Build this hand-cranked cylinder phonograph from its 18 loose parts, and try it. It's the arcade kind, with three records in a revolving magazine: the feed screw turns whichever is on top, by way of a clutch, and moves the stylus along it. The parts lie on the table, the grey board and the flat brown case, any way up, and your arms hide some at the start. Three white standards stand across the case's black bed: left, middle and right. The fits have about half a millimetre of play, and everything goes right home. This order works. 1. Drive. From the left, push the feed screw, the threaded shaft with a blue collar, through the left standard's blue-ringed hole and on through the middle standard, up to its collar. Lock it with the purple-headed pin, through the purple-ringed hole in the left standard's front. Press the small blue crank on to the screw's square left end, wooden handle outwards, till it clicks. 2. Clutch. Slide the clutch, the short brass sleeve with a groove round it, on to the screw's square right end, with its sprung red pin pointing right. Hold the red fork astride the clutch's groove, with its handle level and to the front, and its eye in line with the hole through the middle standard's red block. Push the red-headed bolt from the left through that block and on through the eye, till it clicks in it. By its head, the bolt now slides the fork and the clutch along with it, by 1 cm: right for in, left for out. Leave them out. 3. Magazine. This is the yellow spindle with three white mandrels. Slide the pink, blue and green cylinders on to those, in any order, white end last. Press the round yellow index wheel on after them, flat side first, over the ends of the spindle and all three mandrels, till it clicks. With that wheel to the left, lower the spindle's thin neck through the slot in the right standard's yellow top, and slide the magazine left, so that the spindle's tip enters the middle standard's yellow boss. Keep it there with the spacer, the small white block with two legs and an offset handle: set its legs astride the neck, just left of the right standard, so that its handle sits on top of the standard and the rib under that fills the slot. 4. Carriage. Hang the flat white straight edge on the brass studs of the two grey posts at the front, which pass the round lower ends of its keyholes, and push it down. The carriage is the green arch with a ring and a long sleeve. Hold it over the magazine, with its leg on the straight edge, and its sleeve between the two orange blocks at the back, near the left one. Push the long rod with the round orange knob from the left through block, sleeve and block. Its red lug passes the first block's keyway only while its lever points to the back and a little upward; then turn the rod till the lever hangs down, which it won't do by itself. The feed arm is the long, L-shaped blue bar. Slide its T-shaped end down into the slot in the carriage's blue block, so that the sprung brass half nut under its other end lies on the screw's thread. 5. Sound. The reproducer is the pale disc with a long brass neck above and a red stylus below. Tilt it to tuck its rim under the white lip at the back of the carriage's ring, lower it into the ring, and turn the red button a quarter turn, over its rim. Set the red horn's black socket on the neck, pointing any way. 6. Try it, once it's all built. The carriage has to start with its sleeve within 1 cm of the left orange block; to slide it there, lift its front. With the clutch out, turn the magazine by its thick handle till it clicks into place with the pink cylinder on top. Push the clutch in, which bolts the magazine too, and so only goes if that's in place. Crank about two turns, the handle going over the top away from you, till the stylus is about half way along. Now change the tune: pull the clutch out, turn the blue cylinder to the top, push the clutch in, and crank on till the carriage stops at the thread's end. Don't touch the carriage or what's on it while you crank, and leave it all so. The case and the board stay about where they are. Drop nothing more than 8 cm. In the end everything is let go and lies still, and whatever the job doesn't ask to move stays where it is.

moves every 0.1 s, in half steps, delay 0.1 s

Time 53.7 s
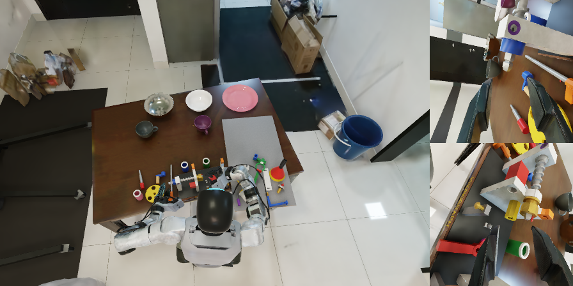C559 R495781366420559511456430557038e550764322 L446782359514521597530592476041e423738289

R521522485546478450500e530488497 L446522508468454457500
R521520485546478450500 L446522508468452457500
R517514487548478454500 L448522506468452457500
R524516489548480452500 L448522506468452459500
R526518489548480450500 L448520508468452459500
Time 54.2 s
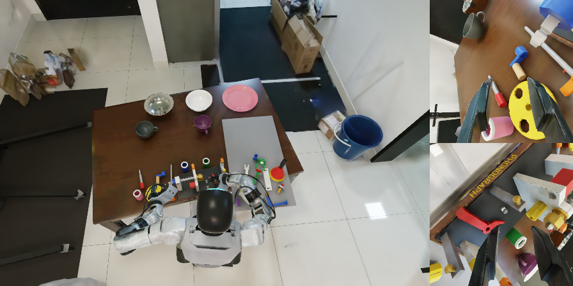C559 R500785362444579523424439523038e555762321 L436786361491542590566571474041e423738289

R526518491548480450500e518494495 L446520508468452459500
R526518491548480450500e520492495 L446522506468452457500
R526518491548482450500 L444522503466452459500e503514522
R522514491548480454500 L444522503466452459500e503514528
R524512495544484458500 L442520503466452459500
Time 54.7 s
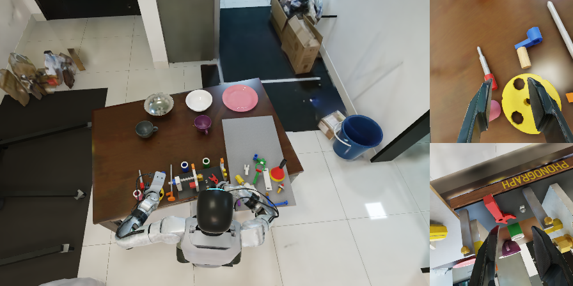C559 R505789359468584544405469491038e558762319 L427789364481566572591541487041e423740294

R524510495538486460500 L442520501466450459500
R518508499531490469500 L444522499466450459500
R516508499525492475500 L446524496466452459500
R512506501515496485500e506496502 L452522494470456463500
R508502504508500492500e506492504 L457524488470460467500
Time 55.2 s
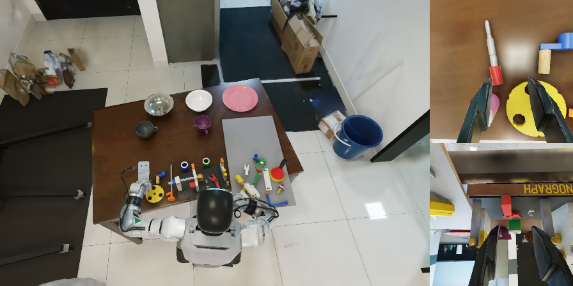C559 R508791357481578560403494477038e558763317 L418792368482584552598514511041e424741304

R506500506 L465520486477468473500
R504498506 L469516485481474479500
R504498506 L477512485487484489500
R504498506 L481506489492492498500
R502498506 L488504491494496502500
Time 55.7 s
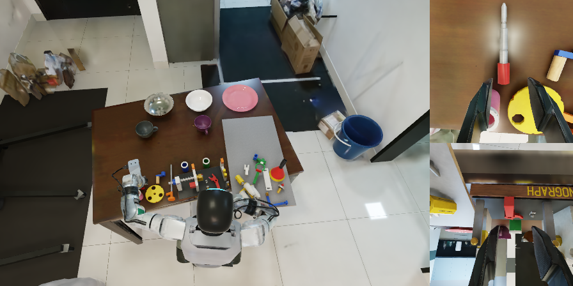C559 R509792357483577562403498476038e559762318 L412795368490593536595498531041e426739314

R502498504 L492498496
R502500504 L492498496
L492498496
L492496498
L494496498
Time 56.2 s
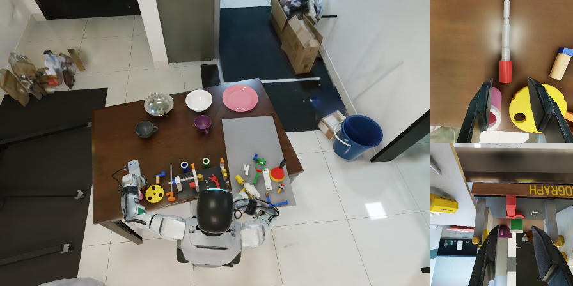C559 R509791358484576562403498477038e559762318 L412796367490594534595499531041e426739315

L494496500
L496498500
hold
hold
hold
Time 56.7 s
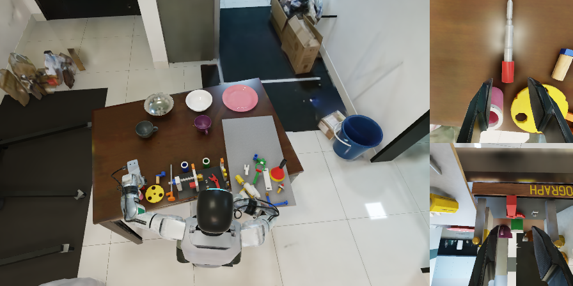C559 R509791358484576562403498477038e559762318 L411795367489594534595499532041e426739315

R498512508500494500500 L500514500
R499524516502490500500 L498528500502502500500
R499530520502488498500 L498536498
R501530518502490498500 L500536498
R499526514500492498500 L502532498
R501520514500494498500 L500526498
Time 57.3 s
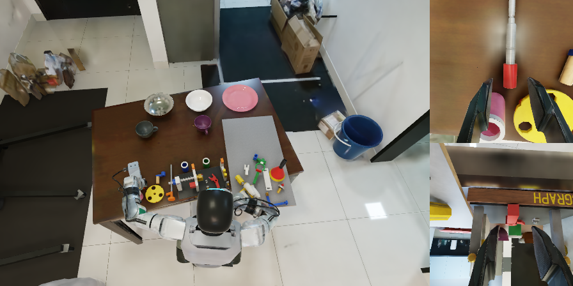C559 R509796361480576562404498472038e560762318 L410800367489593535595499531041e427741315

R499516512500494498500 L502522502502500500500
R496514510 L502520500
R496512508 L504520502
R498512508 L502520498
R498508508 L504518498
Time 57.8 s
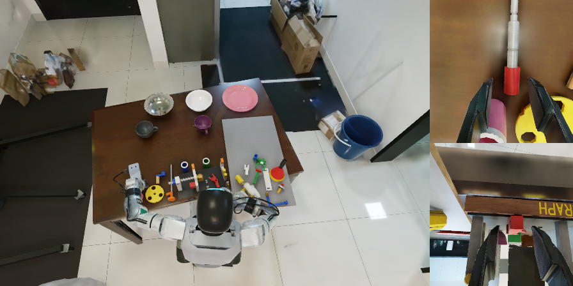C559 R508800363479576561405498469038e559762318 L410804367489593536595500532041e428743315

R498504506 L504510500
L506506502
L506504502
L506504502
L506504502
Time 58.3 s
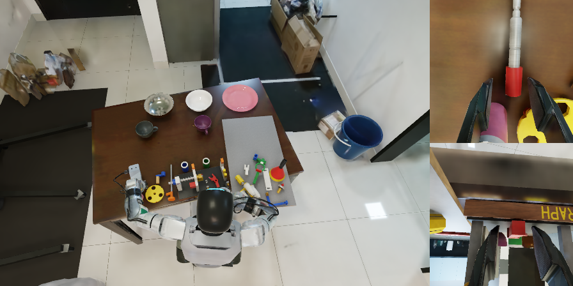C559 R508801364479576561405499469038e559762318 L410806366489593535595500532041e428744316

L504502502
hold
R500500500500500500467 L502502500500502500467
R500500500500500500467 L500502500500500500467
R500500500500500500480 L500500500500500500480
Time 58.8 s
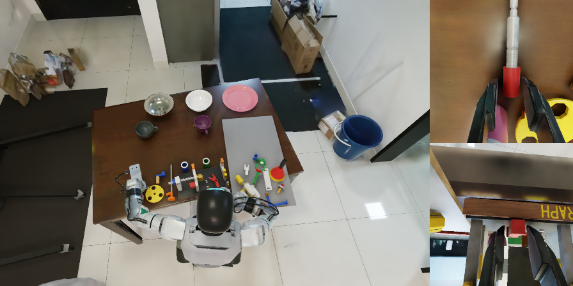C559 R508801364479576561405499469019e559762319 L410806367489593535595500531023e428744316

R500500500500500500494 L500500500500500500491
R500500500500500500494 L500500500500500500491
R500500500500500500494 L500500500500500500491
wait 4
R500480500 L500480500
R500460500 L500460498
R494434490497500512490 L511434485506510506490
R489418484491500524490 L519416473511518514490
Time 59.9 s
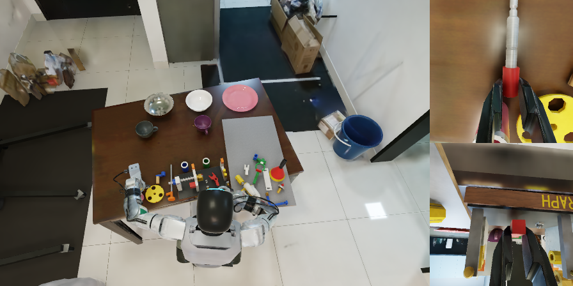C559 R508797364479576562405499468012e560761319 L410803365488593534595501531017e427742313

R481410473486502545490 L539404466521534527490
R472410465481502559490 L555396471530544535490
R470422463479502569490 L559400477536552540490
R468432461479500571490 L559402487540554542490
R470448463479502571490 L552410496542554546490
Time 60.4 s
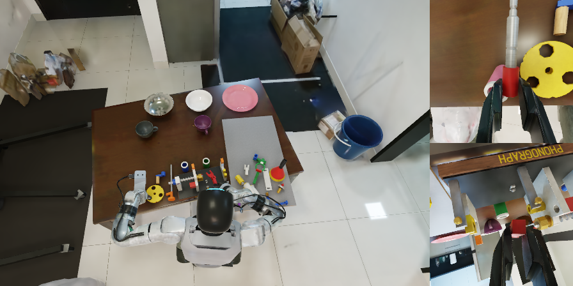C559 R504780359453570554412462472012e565758316 L416787352478585548597522506017e421734292

R470458465479502573490 L544416498542554548490
R470474467479502573490 L542432496540554548490
R473484469481504571490 L542442496538554550490
R475500469483504569490 L544454498536552550490
R477516473483504567490 L548468496534554550490
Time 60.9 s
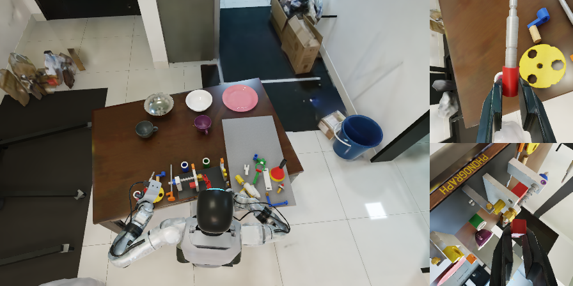C559 R497775350422544546445418485012e568763303 L425775348477560576581556481017e424728276

R477534473483504567490 L546484496532552549490
R479550469483502567490 L546494498530552549490
R479566469483500559490 L542510498528550549490
R479574473482500551490 L542522498526550549490
R480548493487498531490 L542538500524550547490
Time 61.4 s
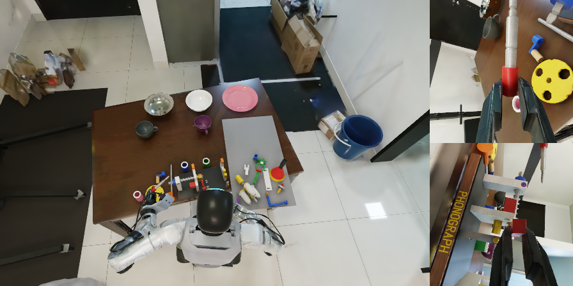C559 R492783346412506546490401495012e562769291 L434772349492533594544586474017e425728274

R482520511491498514490 L540548500522548547490
R486500511494496504490 L538562504518542543490
R490498498494498504490 L536570506514536537490
R496502490494498504490 L540554504505522524490
R496500490494498504490 L542540496497510512490
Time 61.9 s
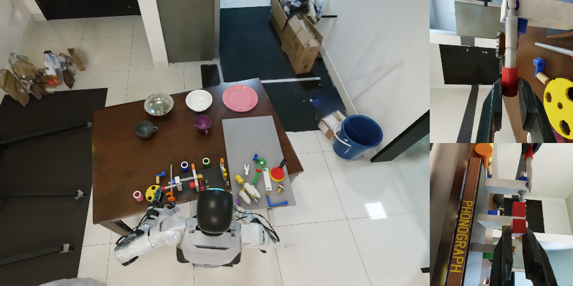C559 R490787348411501546498400498012e558772294 L442780354516514598507599484018e425739281

R496500490494498504490 L530518493496502504490
R496498490494498504490 L518508495
R496500492 L506504494
R498498494 L506504494
L504502494
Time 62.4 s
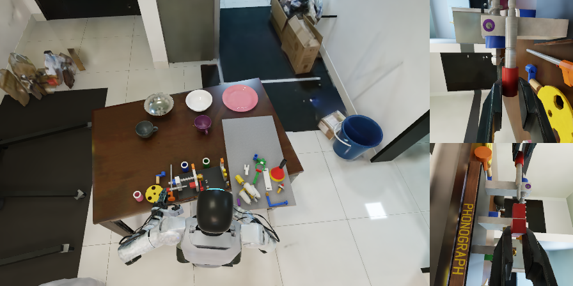C559 R489787347411500545500400500012e558772294 L446784354518516597502599483018e426743282

L504502494
L504502494
L502502496
hold
hold
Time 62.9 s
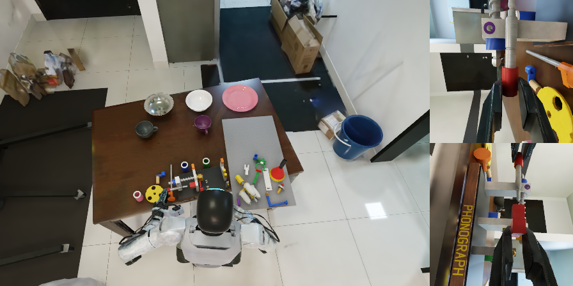C559 R489787347411500545500400501012e558772294 L447784354518516597503599483018e426743281

hold
R498500502
R496498502
R496496504
R496496508
R496494510
R496494510
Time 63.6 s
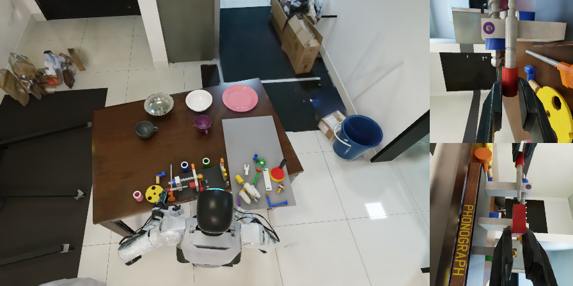C559 R489787348411501545500400501012e558772294 L447784354518516597503599483018e426743281

R498498510
R498496510
R496496508
R496496508
R494496508
